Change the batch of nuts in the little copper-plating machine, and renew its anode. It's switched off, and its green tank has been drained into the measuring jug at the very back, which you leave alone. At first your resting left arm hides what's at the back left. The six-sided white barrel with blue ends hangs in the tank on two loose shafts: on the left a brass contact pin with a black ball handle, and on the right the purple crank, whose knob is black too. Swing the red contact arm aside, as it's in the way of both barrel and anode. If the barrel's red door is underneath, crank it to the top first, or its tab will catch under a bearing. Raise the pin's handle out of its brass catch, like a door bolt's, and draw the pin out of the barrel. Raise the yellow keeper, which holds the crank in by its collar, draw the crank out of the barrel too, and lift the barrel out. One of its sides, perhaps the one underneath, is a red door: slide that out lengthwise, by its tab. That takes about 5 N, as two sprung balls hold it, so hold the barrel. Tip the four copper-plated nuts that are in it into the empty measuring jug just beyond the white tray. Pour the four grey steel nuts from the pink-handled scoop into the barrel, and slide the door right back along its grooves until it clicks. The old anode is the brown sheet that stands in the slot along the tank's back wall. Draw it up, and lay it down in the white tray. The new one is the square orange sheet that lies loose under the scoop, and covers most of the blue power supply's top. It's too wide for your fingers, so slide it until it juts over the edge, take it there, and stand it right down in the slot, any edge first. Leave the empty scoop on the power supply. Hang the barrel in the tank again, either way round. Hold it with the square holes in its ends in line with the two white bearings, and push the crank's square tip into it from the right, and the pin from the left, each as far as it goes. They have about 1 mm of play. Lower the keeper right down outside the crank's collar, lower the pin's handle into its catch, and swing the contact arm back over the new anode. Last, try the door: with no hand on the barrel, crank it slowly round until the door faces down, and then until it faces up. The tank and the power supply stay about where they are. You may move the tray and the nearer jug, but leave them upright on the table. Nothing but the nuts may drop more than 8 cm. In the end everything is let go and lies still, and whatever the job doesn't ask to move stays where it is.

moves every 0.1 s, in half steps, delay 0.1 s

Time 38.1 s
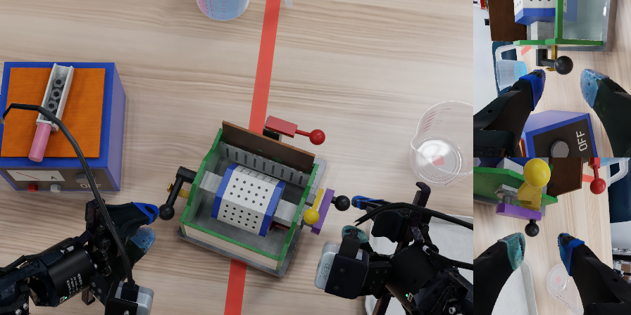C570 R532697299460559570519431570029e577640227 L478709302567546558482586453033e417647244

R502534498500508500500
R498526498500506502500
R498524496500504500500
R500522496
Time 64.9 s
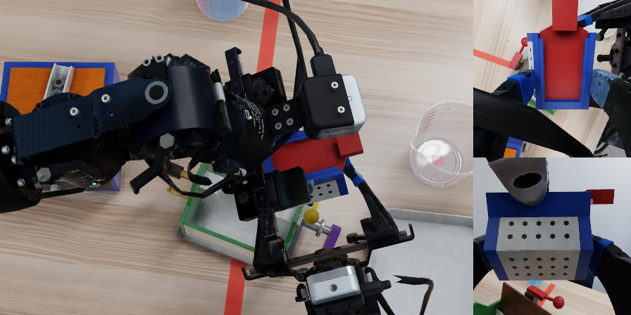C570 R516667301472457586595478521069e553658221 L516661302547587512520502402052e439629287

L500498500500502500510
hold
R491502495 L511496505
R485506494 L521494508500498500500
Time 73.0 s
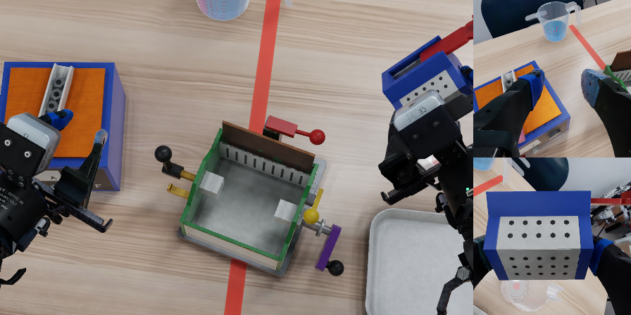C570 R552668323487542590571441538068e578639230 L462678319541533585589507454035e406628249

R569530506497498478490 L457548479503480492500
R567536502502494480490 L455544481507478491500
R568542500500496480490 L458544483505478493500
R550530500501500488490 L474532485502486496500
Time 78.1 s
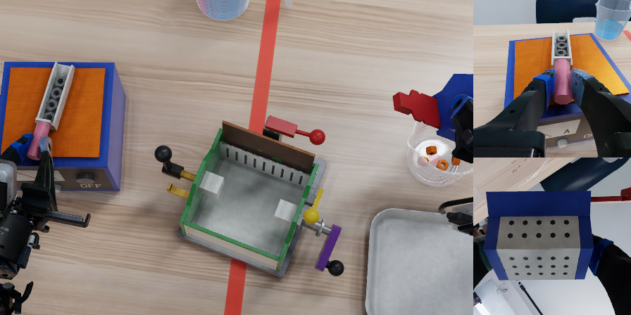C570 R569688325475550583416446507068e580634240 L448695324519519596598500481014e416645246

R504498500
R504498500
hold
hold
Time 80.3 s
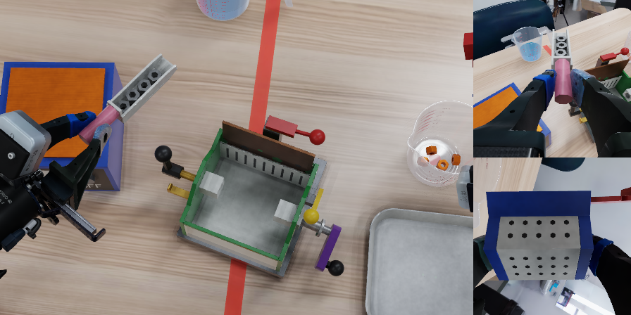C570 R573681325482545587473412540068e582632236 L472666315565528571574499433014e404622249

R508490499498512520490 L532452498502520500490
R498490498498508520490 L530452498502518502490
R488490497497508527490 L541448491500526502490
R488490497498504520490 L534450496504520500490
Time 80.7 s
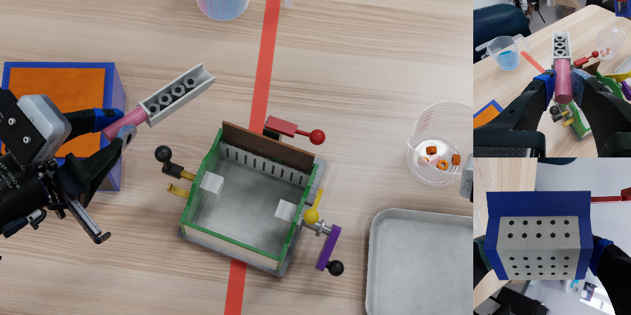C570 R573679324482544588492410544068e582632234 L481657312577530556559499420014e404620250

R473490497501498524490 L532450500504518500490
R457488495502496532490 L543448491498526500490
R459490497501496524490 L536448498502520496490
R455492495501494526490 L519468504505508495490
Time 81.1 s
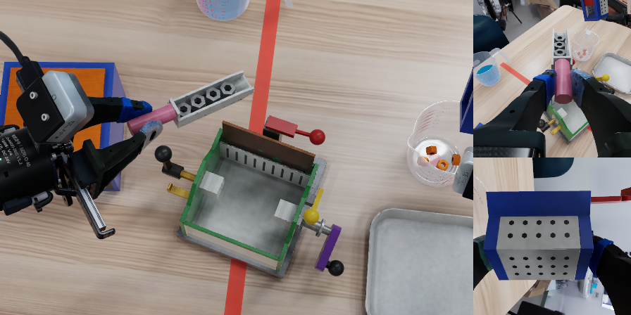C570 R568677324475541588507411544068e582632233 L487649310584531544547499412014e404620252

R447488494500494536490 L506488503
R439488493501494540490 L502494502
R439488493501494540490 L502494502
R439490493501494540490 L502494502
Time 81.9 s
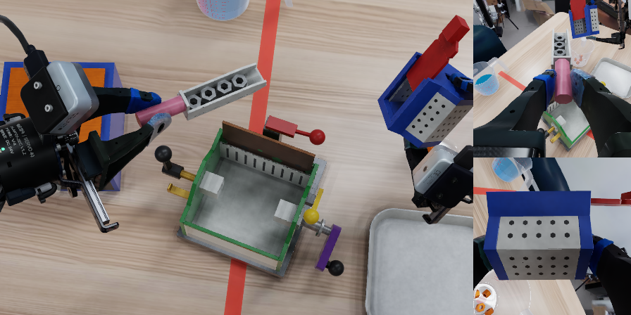C570 R547673321453522585550427547068e578638233 L488648310585530544546500411014e405621253

R441490495501496540490
R439486495503494542490
R439486495503494542490
R439486497501496542490
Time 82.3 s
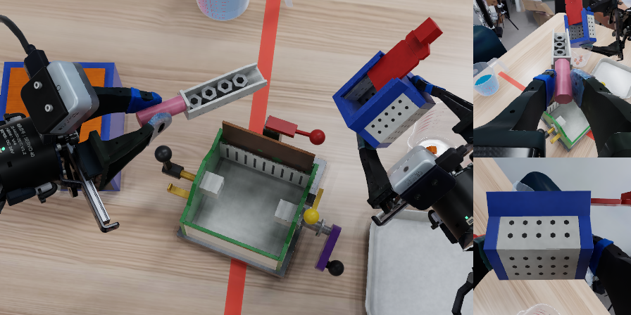C570 R535671320446507584567444548068e574644233 L488648310585530544546500411014e405621253

R439488497499496542490
R441486499501494538490
R450486500500496532490
R460488499501498528490
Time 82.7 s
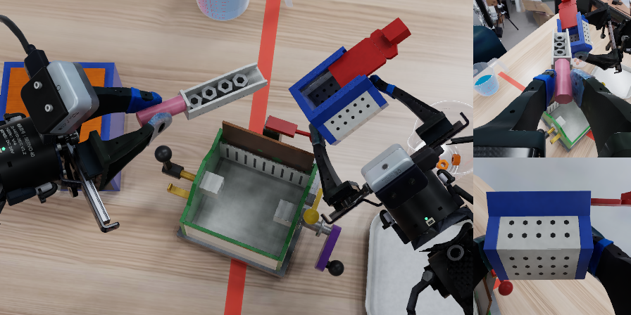C570 R525669320444494582578463551068e569649234 L488648310585529544546500411014e405621253

R468488500501498524490
R474492501500498518490
R478492501502498514490
R482492500501498512490
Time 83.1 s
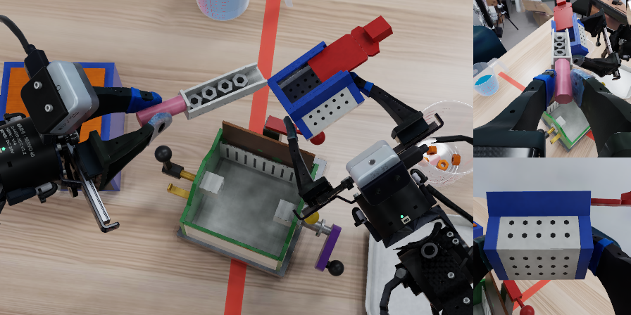C570 R520667321444488582581473551068e565652235 L488648310585529544546500411014e405621253

R482490500501498512490
R484490500503498512490
R484492500503498512490
R488494499501498510490
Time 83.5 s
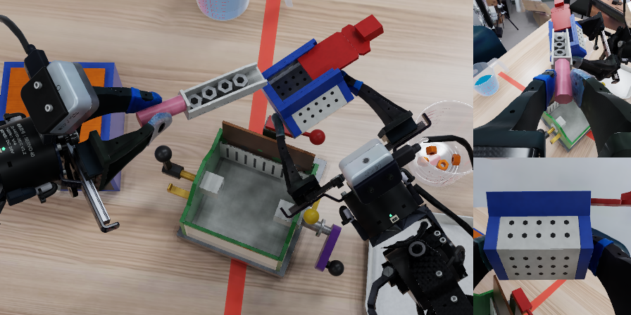C570 R518667321445484582583478552068e563653236 L488648310585529544546500411014e405621253

R492494499501498506490
R496494500
R498496500
R498496500
R498496500
hold
R498496500
R498496500
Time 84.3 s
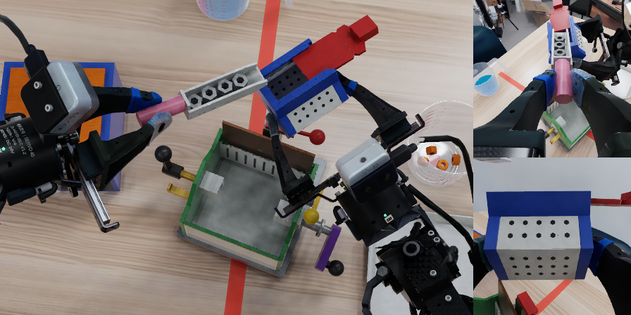C570 R517666321444483581583480552068e562654236 L488648310585529544546500411014e405621253

hold
hold
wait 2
L513498505493498511490
L523498507486498520490
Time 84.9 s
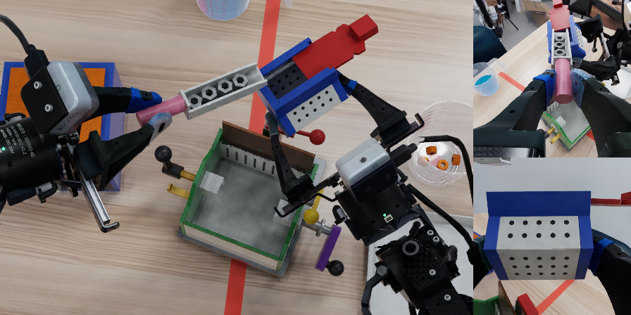C570 R517666321444483581583480552068e562654236 L488649311583535544547499412014e406622254

L535486508488502520490
L535484510490500521490
L531482508490502519490
L527482505488504520490
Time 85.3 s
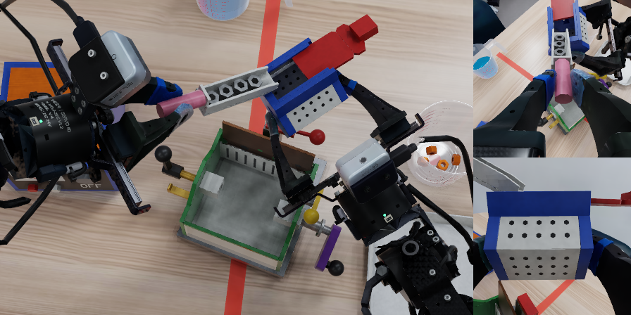C570 R517666321445483581583480552068e562654236 L493648312576552540547499412014e409626261

L519482506488502522490
L517478506490500521490
L517480506490502521490
L519482506490502519490e542506549
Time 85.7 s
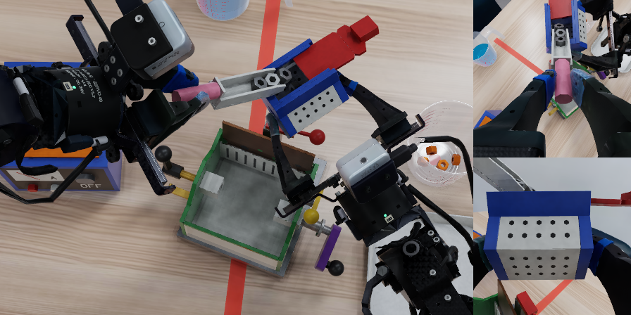C570 R517667321445483582583480552068e562654236 L496645313565567535548499412014e416627271

L517482506492502517490e544506545
L518486502490502515490
L515486504490500515490
L515486506492502517490
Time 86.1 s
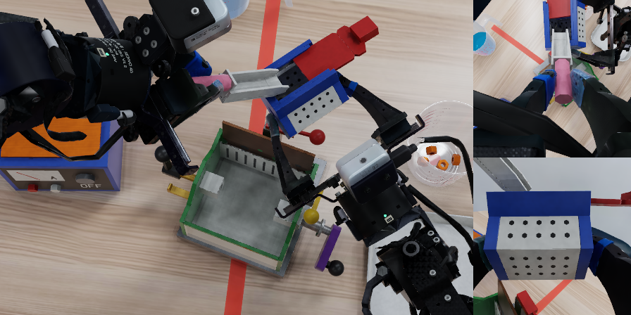C570 R517667321445484582583480552068e562654236 L498643315556577530548499412014e423626279

L510492503495502511490
L506494501
hold
L498504498
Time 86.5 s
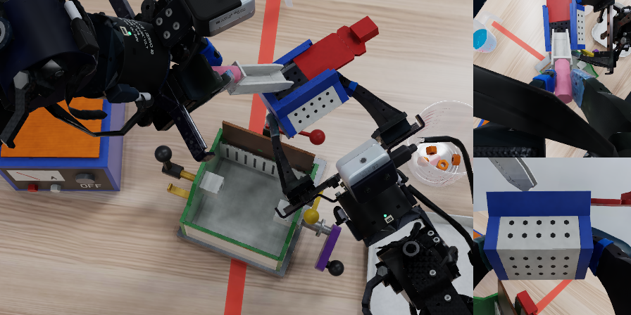C570 R517667321445484582583480552068e562654236 L500641315553580529547500412014e426624282

L498506498
L498506498
L498504498
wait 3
L483496496508500487490
L467490490517500472490
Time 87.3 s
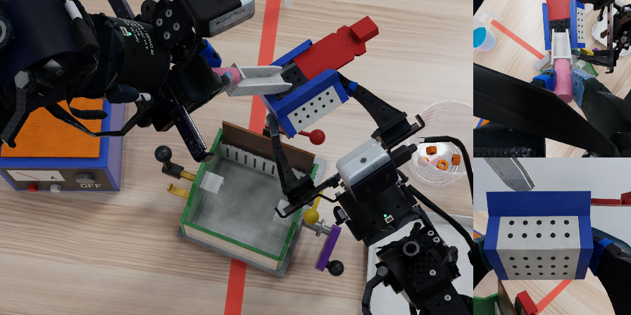C570 R517667321445483582583480552068e562654236 L500641315557577529546500411014e423625279

L441498495517494470490
L428508503515490472490
L423522513512486482490
L420536520509480491490e456490419
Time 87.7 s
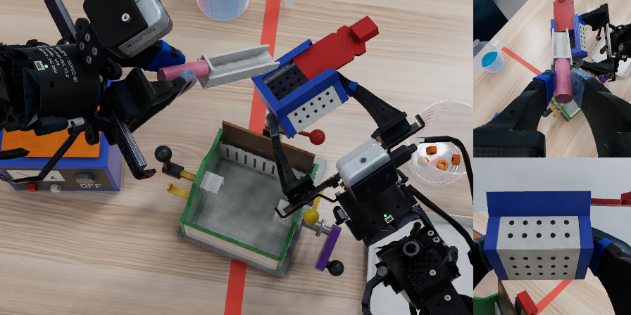C570 R517667321445483582583480552068e562654236 L489639315571558541550500413014e411625265

L424536523509480491490e467484429
L429548515507478493490
L429560509505476495490
L438556503504478498490
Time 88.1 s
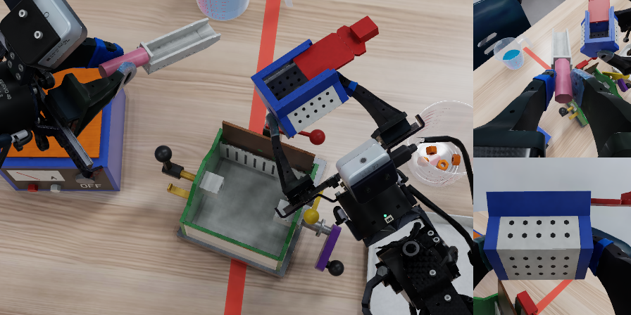C570 R517667321445483582583480552068e563654235 L477645320569546556562502422014e405621252

R513486476508504501490 L444558501504478500490
R528474452514508502490 L447556498506478499490
R535478441512510501490 L449560494504480500490
R529488440512512499490 L451562494504478498490
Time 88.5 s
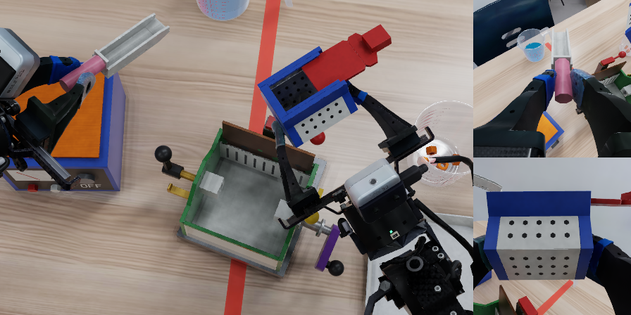C570 R520662314448475582585478547068e564652230 L467654322560540569574504433014e403615247

R520486435518512500490 L451564492506476497490
R511494444514510500490 L463554490504480498490
R487518461512512503490 L465554490503480496490
R462536472513516505490 L461556493507476495490
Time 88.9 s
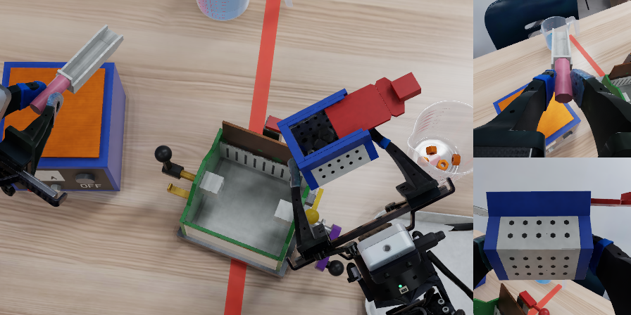C570 R522659304455462581589473536068e564653223 L457663322548534581585505448014e403617246

R457540479507514507490 L467554490504480498490
R451542478501514508490 L472548487503482496490
R447542478501518508490 L465546492507478493490
R443542477499516510490 L465548492505478493490
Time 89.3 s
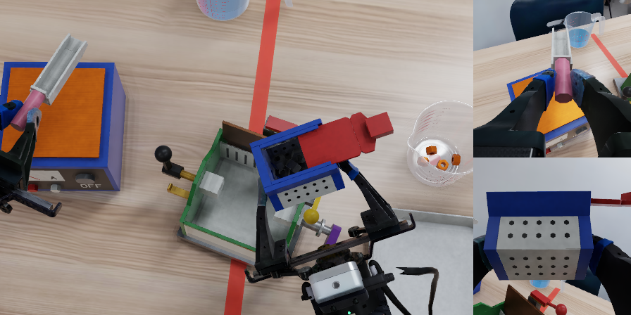C570 R512666300467455583594476524068e554658222 L449673322535528589593505463014e404623244

R464528484497508506490 L461552491505476493490
R487516493 L455552491507472493490
R498508496 L467544490503478496490
R500508498 L473536493503480494490
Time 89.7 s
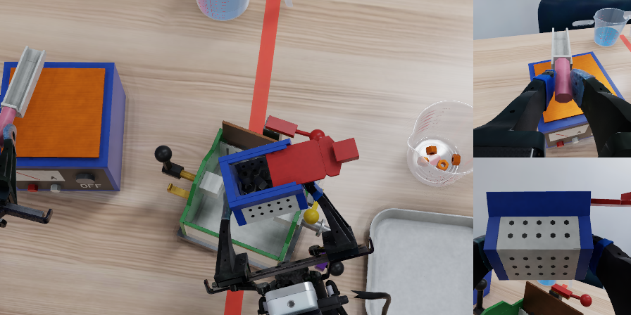C570 R507669298472455585596479521068e547660222 L441682321519524595598504479014e407632242

R500508498 L469530498507480493490
R500510496 L467532496505480495490
R500506498 L475522497503486496490
L484518498503490496490
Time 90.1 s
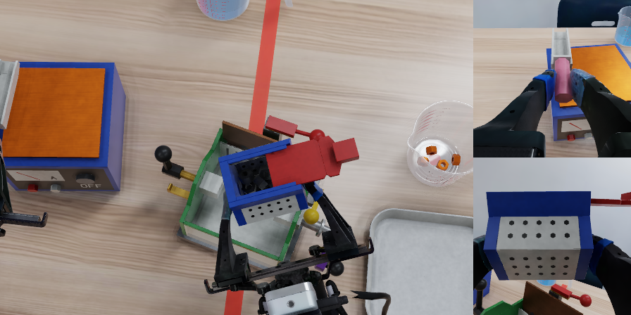C570 R507669298471455585595479521068e547660222 L435688321508520598600501492014e410638240

L488516501504492498490
L492514501502494496490
L494510501503496496490
L495508505504496498490
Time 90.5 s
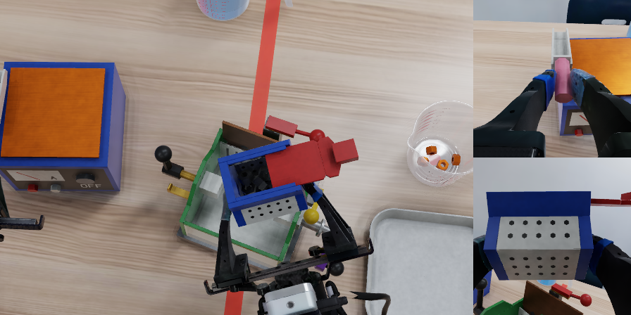C570 R507669298471456585595479521068e547660222 L432691320504519598600500496014e412641239

L495510505504494498490
L495506505504496498490
L498504502
hold
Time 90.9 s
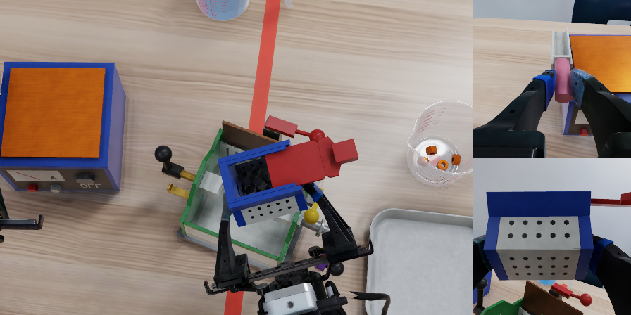C570 R507670298471456585595479521068e547660222 L431694320501519598600500499014e413643239

L502496504
L502496504
L502496504
L500496502
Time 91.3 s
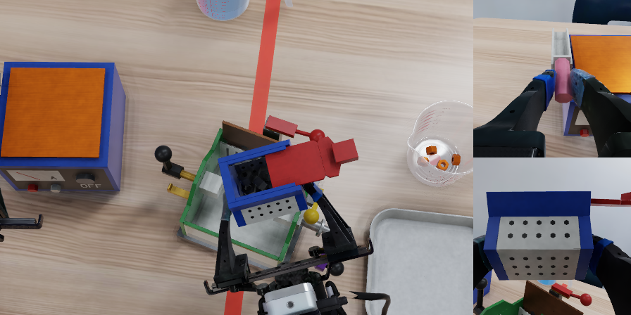C570 R507670298471456585595479521068e547660222 L431693320501518598600499499014e414643239

hold
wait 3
L506508501502500500490
L513518505502500502490
L515526504
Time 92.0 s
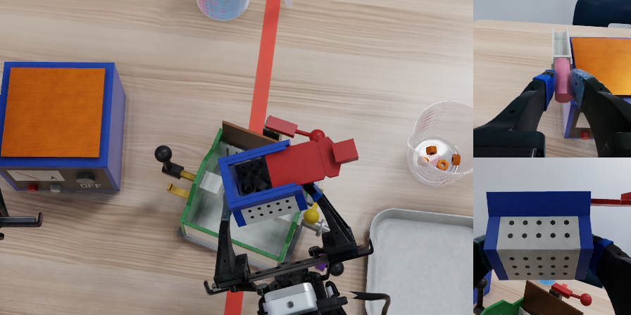C570 R507670298471456585595479521068e547660222 L431694321500517599600500500014e415644240

L514526502502500500490
L520518502
L530514500498498498490
L542512495496498498490
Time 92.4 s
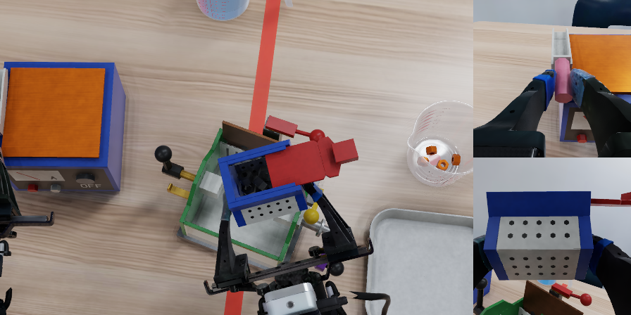C570 R507670298471456585595479521068e547660222 L433696322498513599600501502014e418648240

L551512492496498498490
L557512491496498497490
L556512493496498497490
L539512493
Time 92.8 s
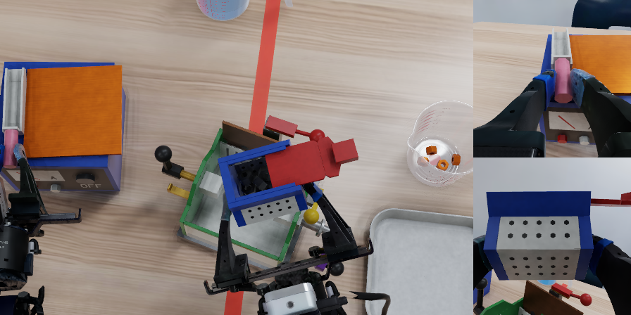C570 R507670298471456585595479521068e547660222 L441696322494513599600501506014e421651240

L534510494
L529510492496500498490
L533510492
L531510492496500497490
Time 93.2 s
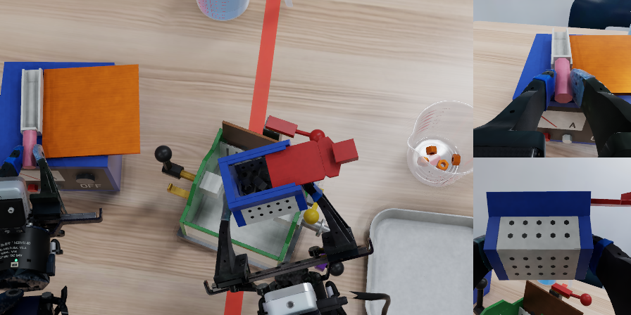C570 R507670298471456585595479521068e547660222 L446696322494513599600501506014e423652240

L522510495
L507510495
L497510494
L491510495e501500488
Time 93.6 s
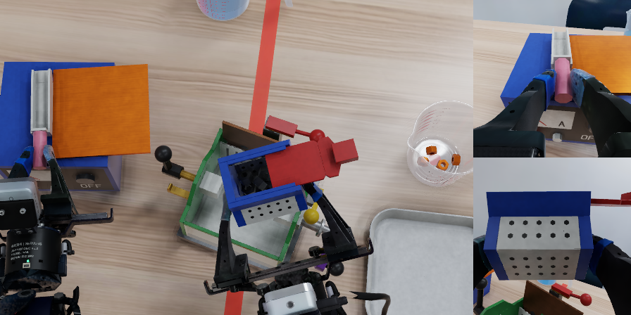C570 R507670298471456585595479521068e547660222 L447696322494513599600499506014e424653240

L487510493e500500486
L489512491
L497512492
L499510494
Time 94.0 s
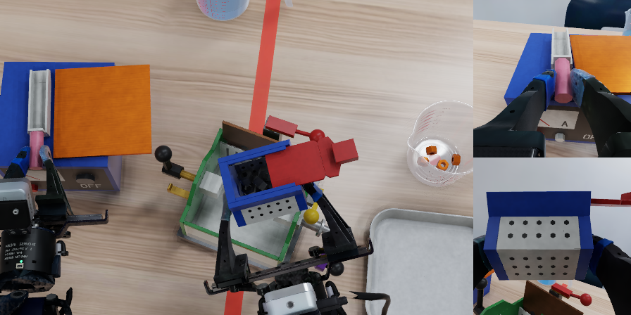C570 R507670298471456585595479521068e547660222 L446696322495513599600499505014e424653239

L499510494
L499510494
L499510494
L497510494
L498508496
L498508496
L498508496
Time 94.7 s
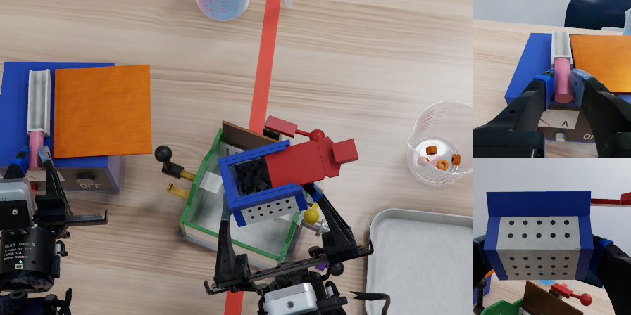C570 R507670298471456585595479521068e547660222 L446696322495513599600499505014e424653239

L498506496
L498506496
L498506498
L498506498
L498506498
L498506498
L498506498
L500506498
L500504498
L500504498
L500504498
L500506498496500500522
L500508498496500500522
L505472489500502500515
L504446479
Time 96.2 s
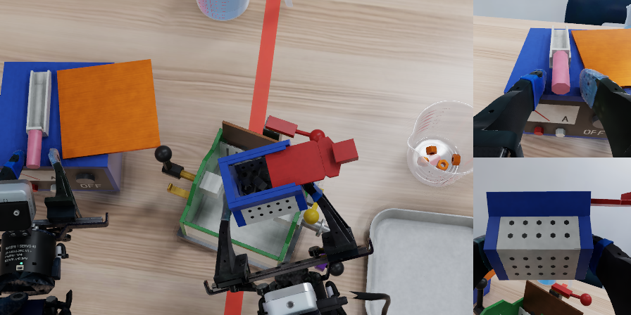C570 R507670298471456585595479521068e547660222 L446698320494519598600499507034e423652238

L529430507501516506507
L555424542501530512507
L568412562501536512500
L575408568501536510500e481478545
